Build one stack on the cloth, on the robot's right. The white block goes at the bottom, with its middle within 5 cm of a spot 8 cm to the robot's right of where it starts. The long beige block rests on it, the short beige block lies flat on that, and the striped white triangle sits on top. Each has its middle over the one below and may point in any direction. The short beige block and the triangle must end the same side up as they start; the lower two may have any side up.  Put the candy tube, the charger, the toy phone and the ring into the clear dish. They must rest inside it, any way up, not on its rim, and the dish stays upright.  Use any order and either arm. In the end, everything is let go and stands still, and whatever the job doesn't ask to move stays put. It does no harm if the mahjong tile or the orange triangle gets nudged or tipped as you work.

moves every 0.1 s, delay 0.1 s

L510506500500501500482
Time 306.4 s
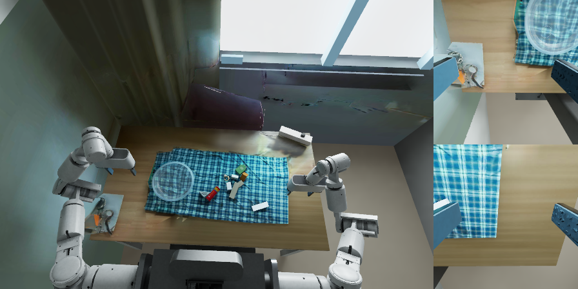C561 R607792342500600500600500495094e635752297 L401751353500600498600500495094e363716325

L517513499499502500482
L532522500500505499473e508503504
L543529500500506499480e513506506
L548532499500508499471
L552534499500510498478
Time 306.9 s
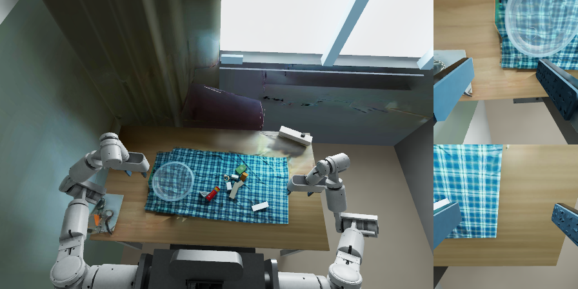C561 R607792342500600500600500495094e635752297 L418760353502600500599498487058e369719327

L553535500500511498488
L552535500500512498500
L552534499500512498500
L551534499500512497500
L551534500500513497500e541528497
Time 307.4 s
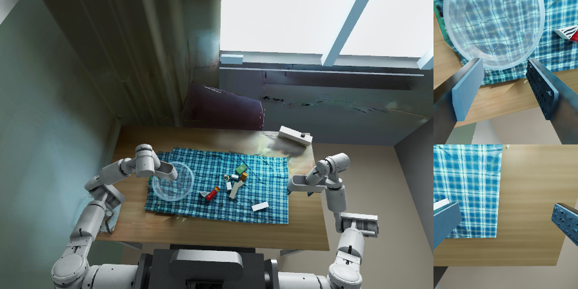C561 R607792342500600500600500495094e635752297 L450778353509600502593493464042e390731330

L551534500500512498500e544529494
L552535498499512498500
L552535499499512497500
L552535500499511497500
L552535499500510498500e545513488
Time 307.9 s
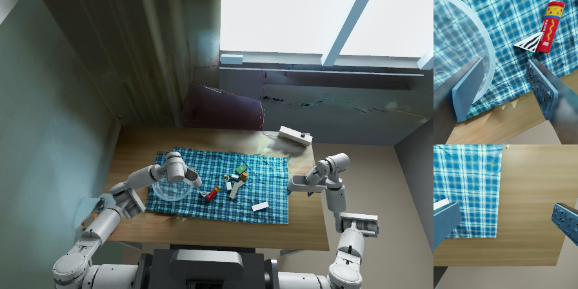C561 R607792342500600500600500495094e635752297 L479795353515599500581488443042e411739326

L549533499500508499500e546511487
L547532498499507499500
L533523499499504499500
L521516498499502500500
L507510498
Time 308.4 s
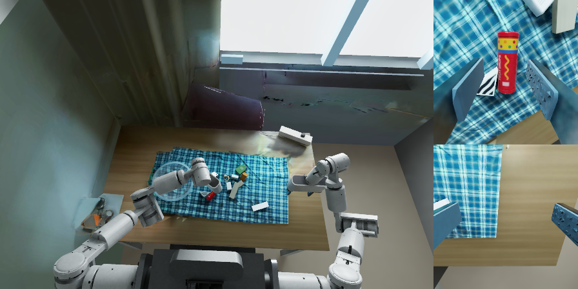C561 R607792342500600500600500495094e635752297 L501807353517599499574486435042e428740322

L499505498
L496504499
L496504499
L496504498
L498503499
L499502500
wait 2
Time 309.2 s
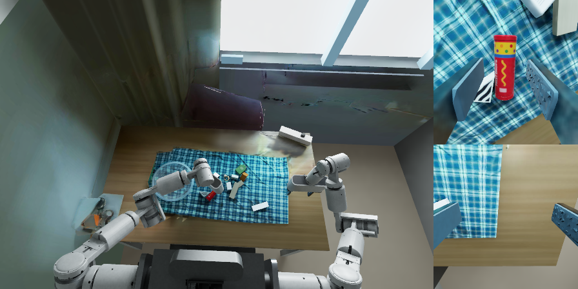C561 R607792342500600500600500495094e635752297 L502808353517599498574486434042e430741321

hold
L498507498
L497515496500501500500
L499520496
L502521498499501500500
L502516499e507510491
L502512500e506511491
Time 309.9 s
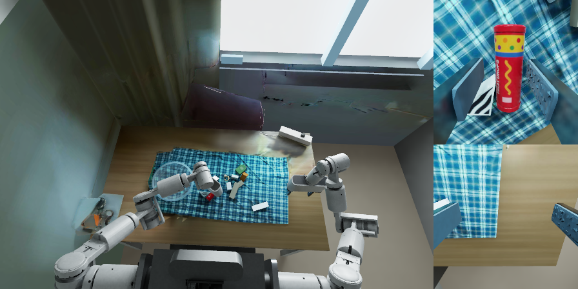C561 R607792342500600500600500495094e635752297 L501817352517599497573486433042e430744319

L503509499
L501506500
L500503500500500500460
L500501499500500500460
L500501500500500500469
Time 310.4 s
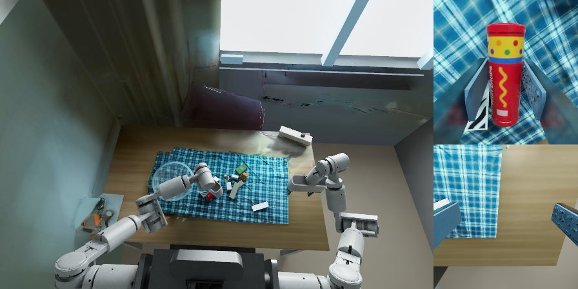C561 R607792342500600500600500495094e635752297 L501820352516599497573486433029e431746317

L500501500500500500472
L500500500500500500472
L500500500500500500472
L501490500
L501480500
L491474504
L481472507501500501490
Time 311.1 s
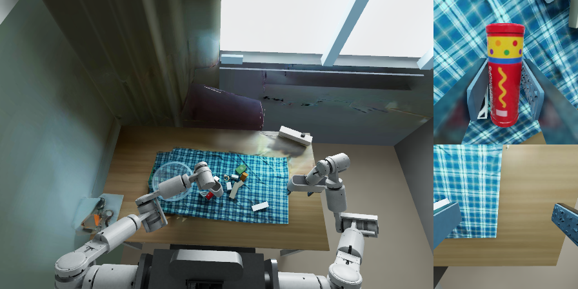C561 R607792342500600500600500495094e635752297 L502813351517598497572485433029e429745319

L463478513502500502490
L450484518502500502490
L442492520502499503490
L442495520503499503490
L441499520503499503490
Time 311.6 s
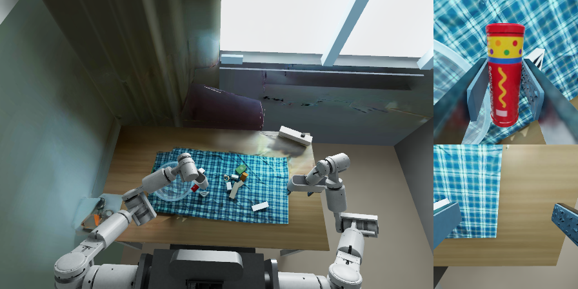C561 R607792342500600500600500495094e635752297 L479806360513599501573491433029e415745323

L441500520502499503490
L441503520502499503490
L442505520503500503490e466504496
L449510518502500503490e472506494
L456516515
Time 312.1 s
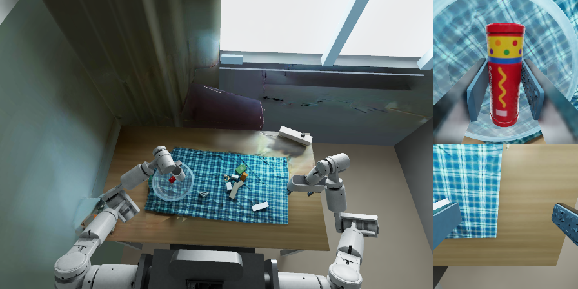C561 R607792342500600500600500495094e635752297 L447808373508600506574498432029e395746323

L473519509501499501490
L487521504
L496518500
L498514500
L499510500
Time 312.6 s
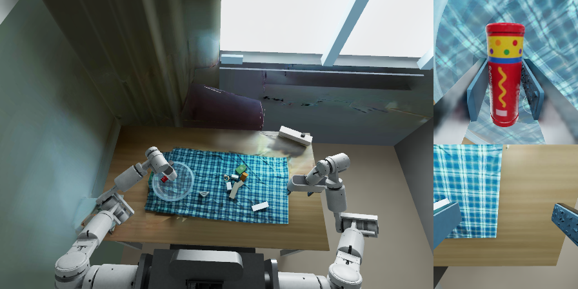C561 R607792342500600500600500495094e635752297 L440817376507600507575500433029e390749321

L500507500
L500504500500500500514
L500501500500500500513
L500500500500500500510
hold
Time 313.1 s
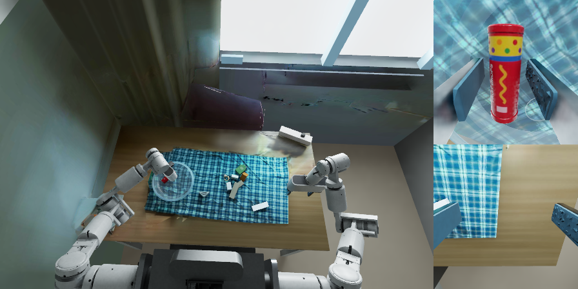C561 R607792342500600500600500495094e635752297 L439819376507600507575500433041e390750321

hold
hold
R494503499500495500485 L500490500
R487505497500490500485 L500480500
R479509495500481500478 L496464501
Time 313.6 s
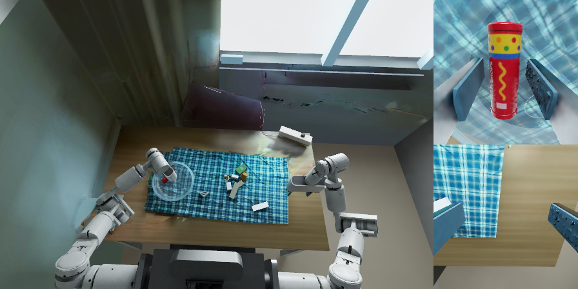C561 R604793341500600500600500502082e635752298 L440815376507600507574500433041e388748322

R474511494500473500483e506492502 L493451500
R473511494500468500477e509488503 L479451501
R477510494500466500483 L466457500
R477510495500466500492 L456472500
R476510495500465500500 L452484499
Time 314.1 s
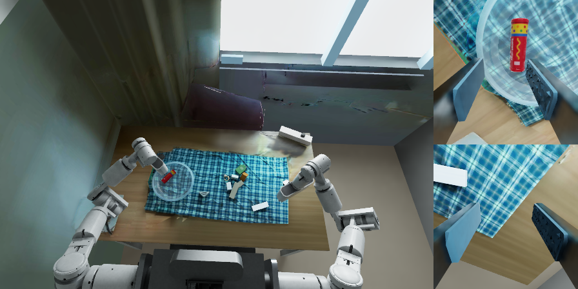C561 R592798339500600500585500553053e635750299 L429795376507600507574500433041e382741324

R476510495500465500500e498492506 L462494499
R477509495500465501500e498492506 L475499499
R477509495500465501500 L488500499
R476510495500465500500 L498500500
R475510495500465500500
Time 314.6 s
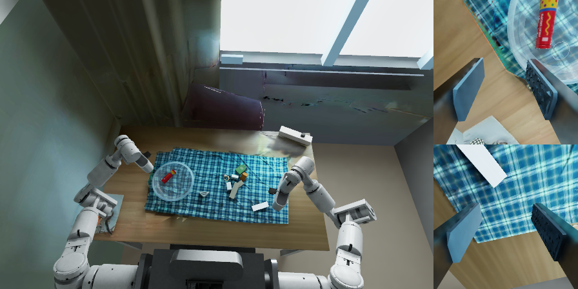C561 R578804336500600500526500596052e631748302 L415792377506600507575500433041e372739322

R475510495500466500500
R474511494500470500500
R473511494500472500500
R479508495500480500500
R484506497500489500500
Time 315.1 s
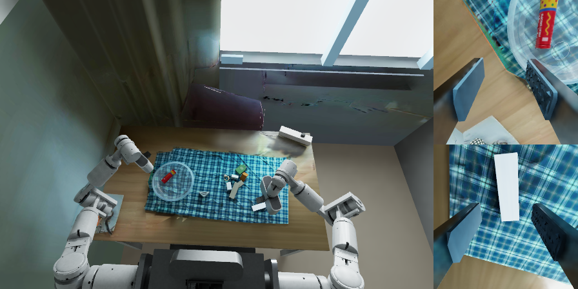C561 R565809333500600499473501596052e624748305 L415792377506600507575500433041e372739322

R492503498500495500500
R497501499
hold
hold
R502507501
R504515502500501500500
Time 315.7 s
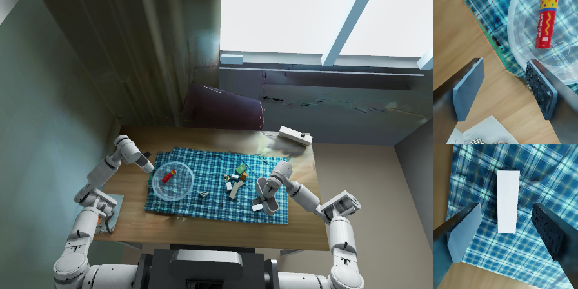C561 R563811334500600500469500595052e622749305 L415792377506600507575500433041e372739322

R503518502
R501519500
R500516500
R500512500
R500508500
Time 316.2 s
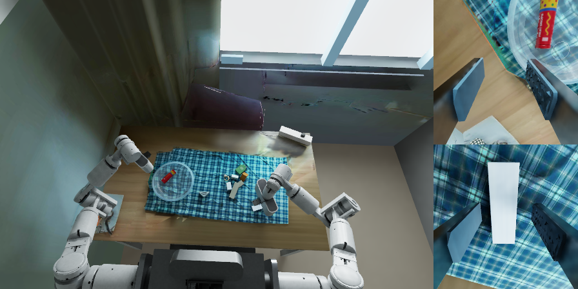C561 R564819334500600500470500595052e622751303 L415792377506600507575500433041e372739322

R500506499
R500504499500500500460
R500502500500500500460
R500500500500500500460
R500500500500500500472
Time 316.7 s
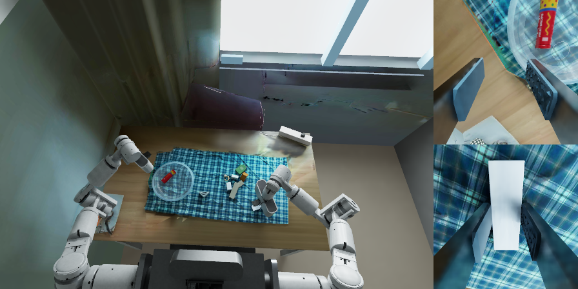C561 R564821334500600500470500595027e622752303 L415792377506600507575500433041e372739322

R500500500500500500474
R500500500500500500474
R500490500500500500474
R500479500
R511478499
R522480499
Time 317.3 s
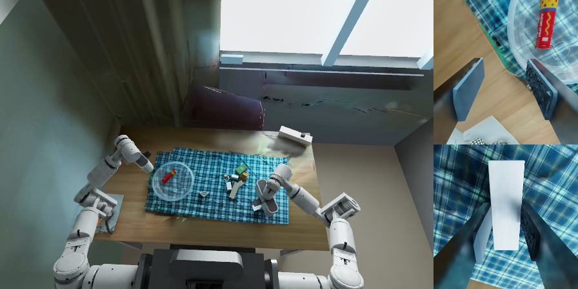C561 R566815333500600500469500595027e625750302 L415792377506600507575500433041e372739322

R537490497
R546499496
R537510497
R522516498
R509516499
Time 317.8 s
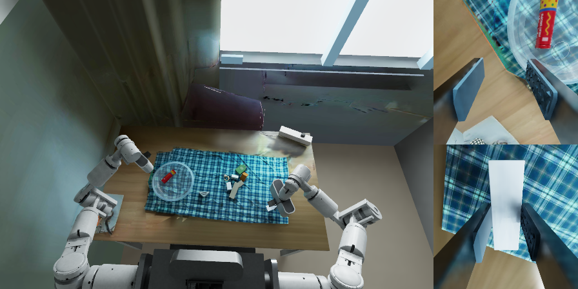C561 R582814332500600500470500595027e638747298 L415792377506600507575500433041e372739322

R503515499
R500511500
R500507500e503497500
R500503500500500500516e503494502
R500501501501500500516
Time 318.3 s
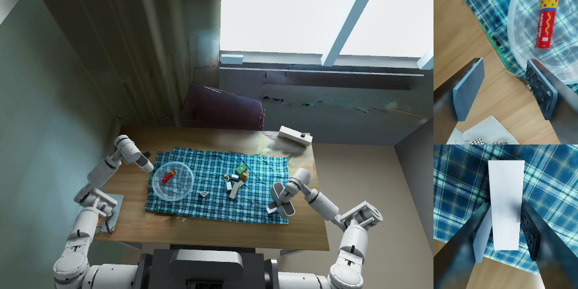C561 R583821331500600500469500595030e640749295 L415792377506600507575500433041e372739322

R500501500500500500512
hold
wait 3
R500489500
R500478500
R491476503501509500500
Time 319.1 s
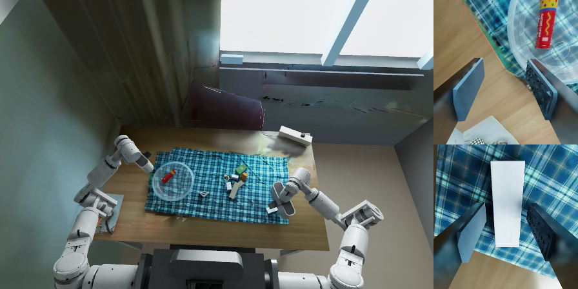C561 R583818331500600499469501595042e639747297 L415792377506600507575500433041e372739322

R483478505500519500500
R474485507500525500500
R469490508500530500500
R468494507500532501505
R469497507500533501505
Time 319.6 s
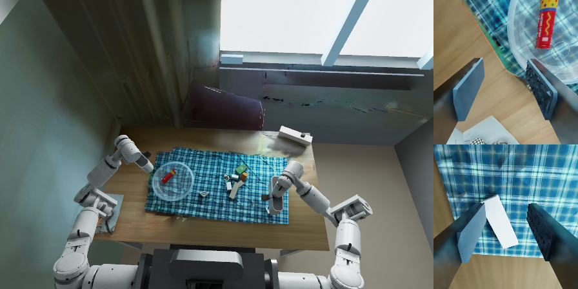C561 R571809335499600500520500598044e627748303 L415792377506600507575500433041e372739322

R471498507500533500505
R472499506500534500500
R472499506500534500500
R472500506500534500500
R472500506500534500500
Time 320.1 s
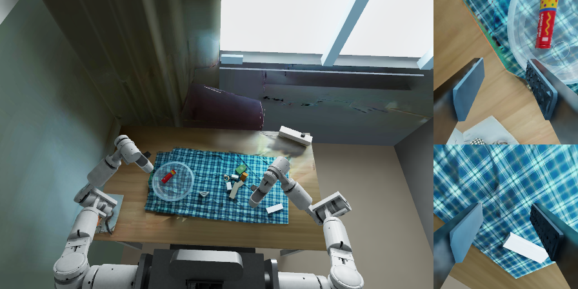C561 R556808340500600501576500565049e609752307 L415792377506600507575500433041e372739322

R473500506500534500500
R472500506500534500500
R471500506500533501500
R470500507500533501500
R469500507500533500500
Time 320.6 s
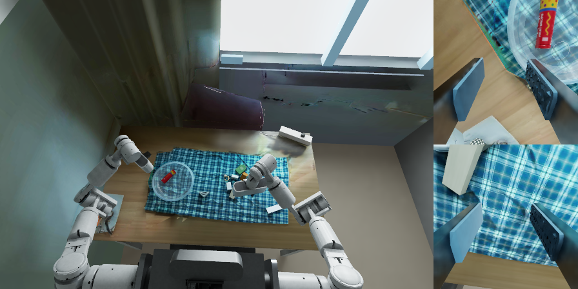C561 R542808344500600501600500504049e591754307 L415792377506600507575500433041e372739322

R467499507500529500500
R467499507500526500500
R475499506500518500500
R481499504500511501500
R490500502500505501500
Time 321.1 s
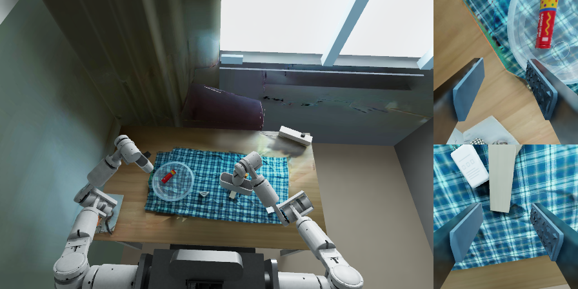C561 R528809348499600501593501463049e576752306 L415792377506600507575500433041e372739322

Re501496504
Re503496504
hold
hold
hold
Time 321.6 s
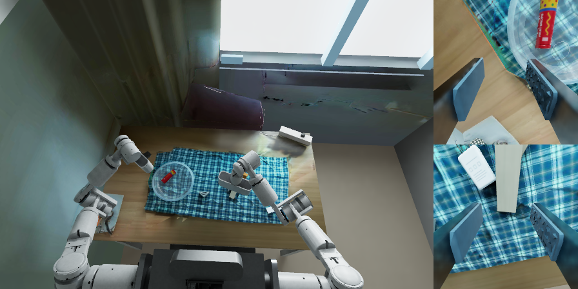C561 R527808348499600501593501462049e576751306 L415792377506600507575500433041e372739322

R500508498500501499500
R500516497
R499518499500501500500
R500520500
R501516500
R500512499
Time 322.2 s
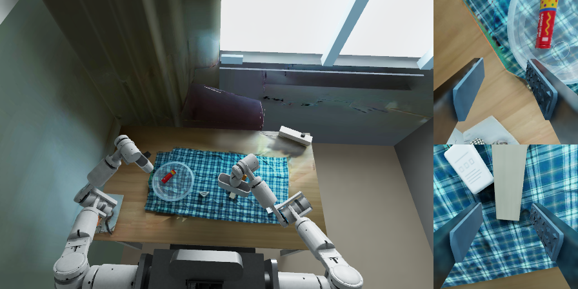C561 R526816348499600501592501460049e576753305 L415792377506600507575500433041e372739322

R500509500
R500506500e505498503
R500503500500500500460e505497504
R501501500500500500460
R500500500500500500461
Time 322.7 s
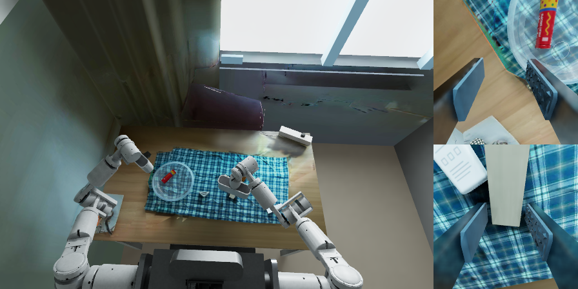C561 R527820347500600501592501461028e577754305 L415792377506600507575500433041e372739322

R500500500500500500473
R500500500500500500473
R500500500500500500473
R500489500
R500478500500501500490
R512476497499506501490
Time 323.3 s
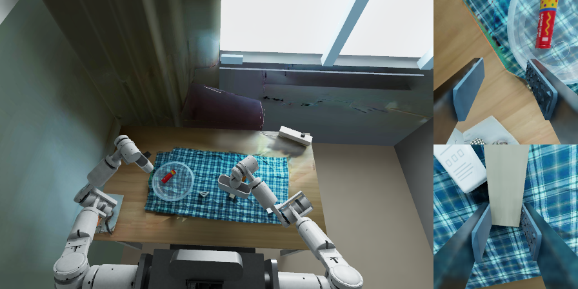C561 R527816347500600501592500460028e579754305 L415792377506600507575500433041e372739322

R524477492497511501490
R539485488496517502490
R546491485495521503490
R549497483494524504490
R547499484495525504490
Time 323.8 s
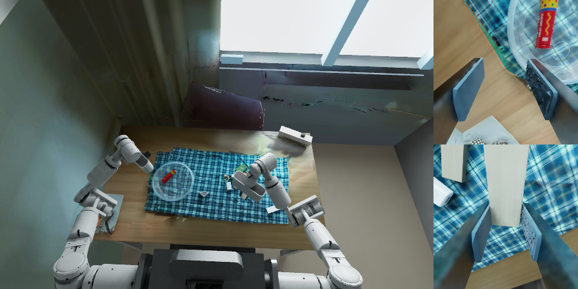C561 R545807341493600495573502432028e592759302 L415792377506600507575500433041e372739322

R547501484495525504490
R547502483495525505490
R546504483496522505490e549515478
R545506484497520505490e551511476
R535510489499513503490
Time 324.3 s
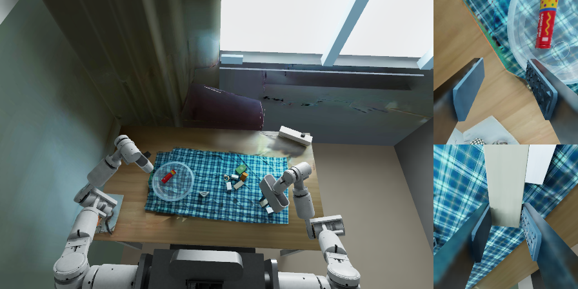C561 R567808333482598493540501408028e610768293 L415792377506600507575500433041e372739322

R524515492499508501490
R511516495499504501490
R503515499e515500492
R500511500e513497497
R501508498
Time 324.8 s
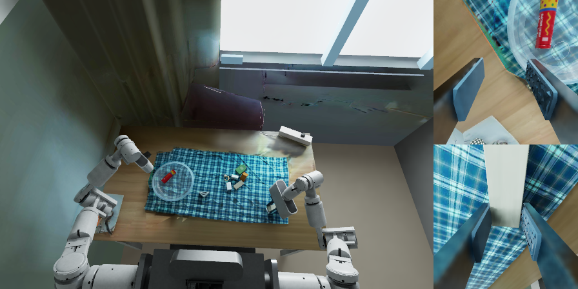C561 R575816329478597494530500405028e621771284 L415792377506600507575500433041e372739322

R500504500501500500516
R500502500500500500516
R500501500500500500512
Re505497501
Re505497501
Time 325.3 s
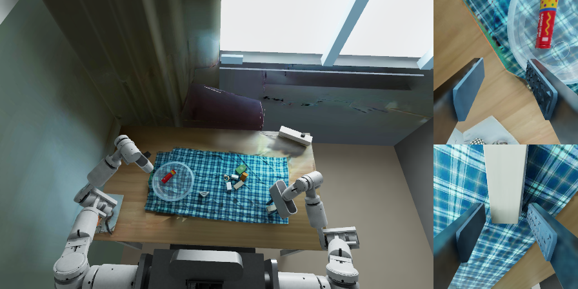C561 R575817329478597494530501404043e622771284 L415792377506600507575500433041e372739322

hold
hold
hold
hold
R500490500
R500480500
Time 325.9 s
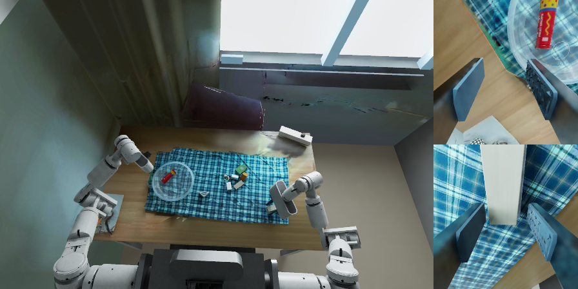C561 R575816329478597494530501405043e623769286 L415792377506600507575500433041e372739322

R493479506500498499500
R486481512501496498500
R473487522502493497500e480480531
R463492530502491495500e470475535
R458495535503488494500
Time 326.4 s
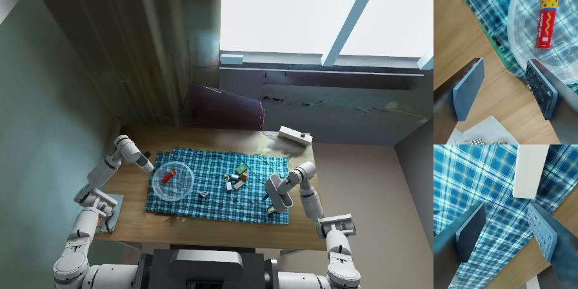C561 R565808338484599493538500408043e614762297 L415792377506600507575500433041e372739322

R457497535504486494500
R456498535505487493500
R456498536505487493500
R459498533504489495500
R462498530504491496500
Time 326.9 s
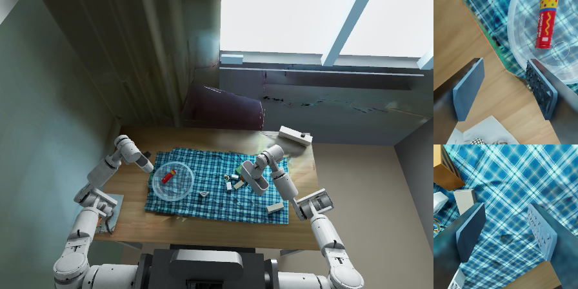C561 R544808357497600498559500419043e592748311 L415792377506600507575500433041e372739322

R473501521503494498500
R483504513502497499500
R493504506
R497500501
R500499500
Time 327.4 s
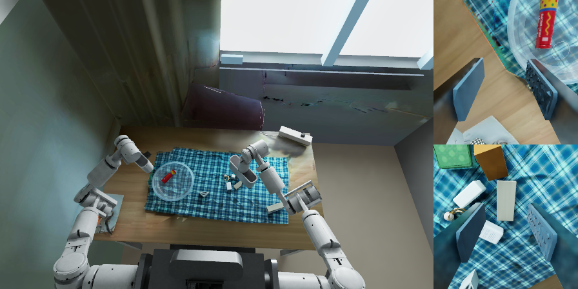C561 R536809364500600501564501423043e581741314 L415792377506600507575500433041e372739322

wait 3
R500509499500502500500
R500517498500503500500
R500520499
R500521499499502500500
R501517500
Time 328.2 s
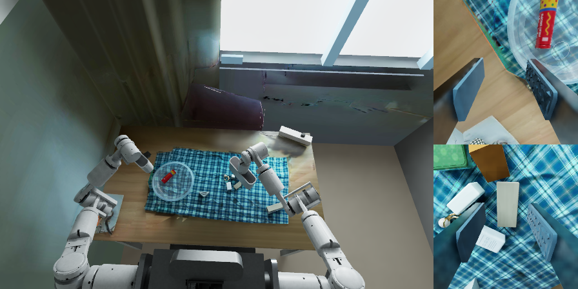C561 R536816364500600501561501421043e581743313 L415792377506600507575500433041e372739322

R500513500
R500509500
R500506499
R500503500500500500460
R500501500500500500460
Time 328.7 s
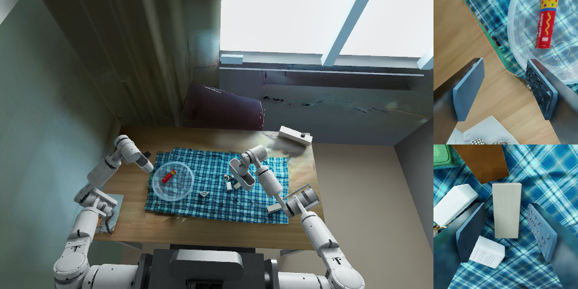C561 R536820364500600501560501420032e580745312 L415792377506600507575500433041e372739322

R500500500500500500468
R500500500500500500476
R501501500500500500476
R501500500501500500476
hold
hold
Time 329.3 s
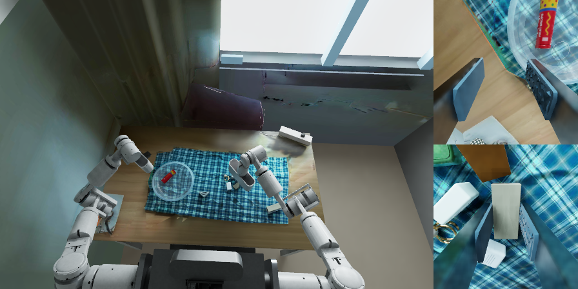C561 R536820364499600502561502421025e580745312 L415792377506600507575500433041e372739322

hold
hold
R500490501
R500480500
R508472494499502500490
R516467490500504500490
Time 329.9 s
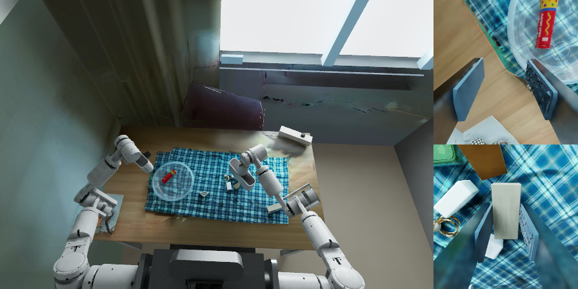C561 R537813362500600500560501420025e584746311 L415792377506600507575500433041e372739322

R533475481500507500490
R546483473500509500490
R553493469500510499490
R552497469500511499490
R552500468499511500490
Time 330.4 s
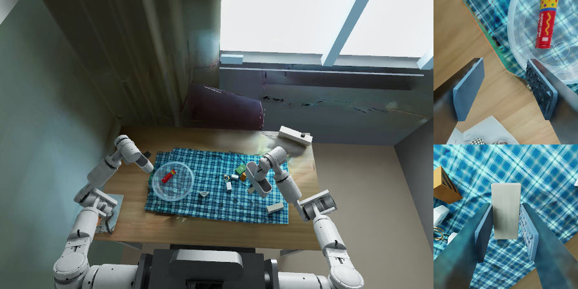C561 R558804348500600501545501411025e603753307 L415792377506600507575500433041e372739322

R553501468500511500490
R549505470500509500490
R545507472500507500490
R531511481500505499490e537502483
R519516488499503499490e529497488
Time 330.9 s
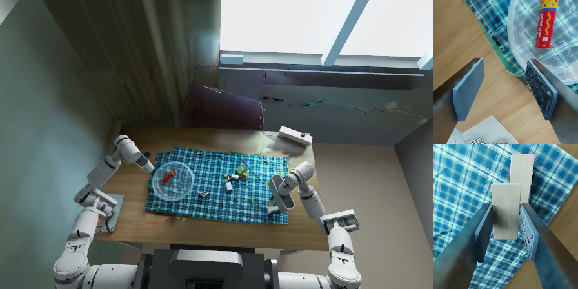C561 R580806334499600501532501405025e622761296 L415792377506600507575500433041e372739322

R509515494
R504514498
R500510500
R500507500
R500504500500500500516e508495501
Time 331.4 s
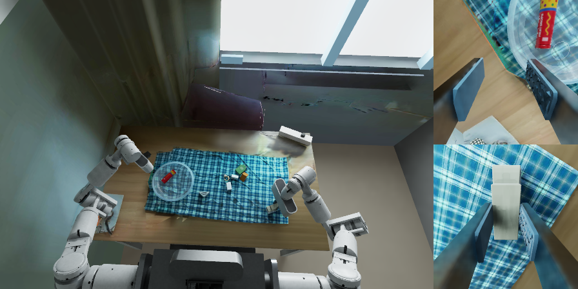C561 R583812332500600501530501405025e629761292 L415792377506600507575500433041e372739322

R500502499500500500516e509493502
R501500500501500500512
hold
hold
hold
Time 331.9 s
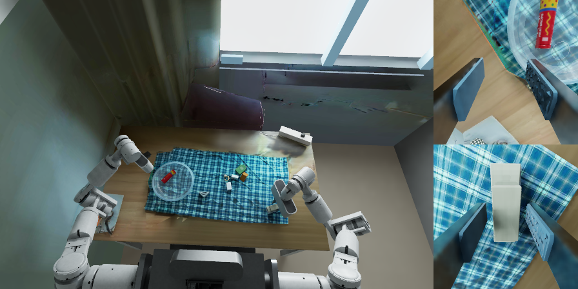C561 R583814332500600501530501405040e630759293 L415792377506600507575500433041e372739322

hold
R500489500
R500478500
R494478509501493499500
R488483516501486497500
R481488524502479496511e483477526
R476493530503473495511e480476526
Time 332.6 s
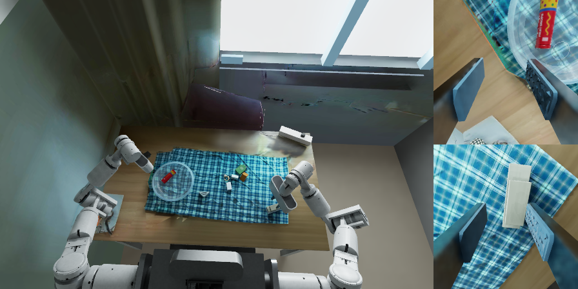C561 R580806336502600501544500410043e627754299 L415792377506600507575500433041e372739322

R476495531505471495515
R476497529505470496511
R478499528506469496515
R478499527507469496511
R479499526507468497505
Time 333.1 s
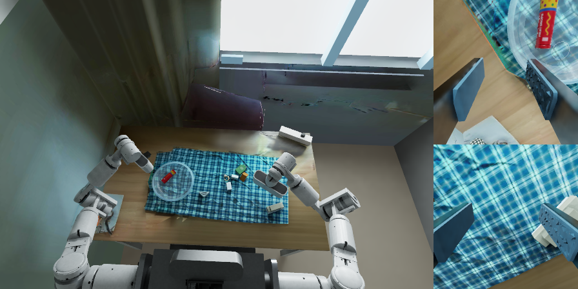C561 R568804351507599513586500448070e619745309 L415792377506600507575500433041e372739322

R479499526507468498500
R480499526507469499500
R479499526507468500500
R479499526507469501500
R479500526507469501500
